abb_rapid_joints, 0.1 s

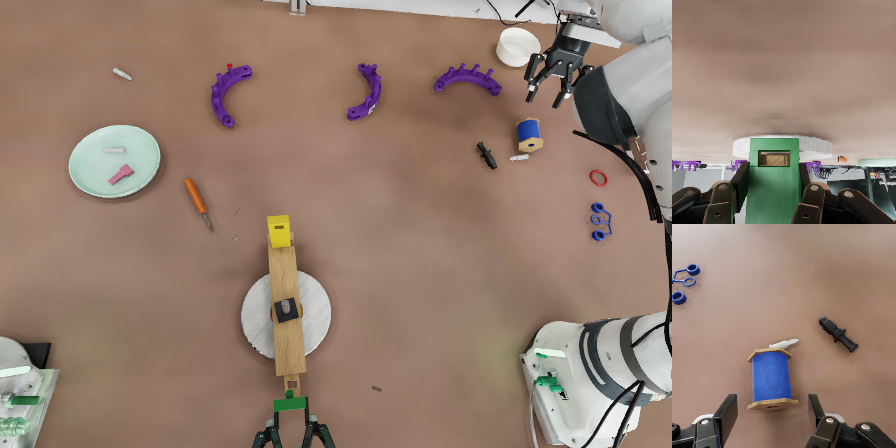R joints 27 67 -60 -67 46 71 163, 578 -587 96, -58 13 -81, 21 98 0, 64. L joints 8 -68 -123 -108 -2 115 61, -59 15 55, 89 5 -46, -6 100 -1, 44. Camera -3 7 706, 38 -11 -92, -4 -99 10
T_ROB_R: MoveAbsJ [26.6,67.3,-60.2,-66.8,46.4,71.3,162.9], vmax, fine, tool0;
T_ROB_R: g_MoveTo 64.4;
T_ROB_L: MoveAbsJ [8.4,-68.4,-122.5,-107.6,-2.1,114.9,60.6], vmax, fine, tool0;
T_ROB_L: g_MoveTo 44.4;

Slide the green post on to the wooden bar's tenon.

T_ROB_R: g_MoveTo 64.0;
T_ROB_L: MoveAbsJ [8.4,-68.0,-122.2,-108.9,-1.8,115.3,61.2], vmax, fine, tool0;
T_ROB_L: g_MoveTo 4.1;
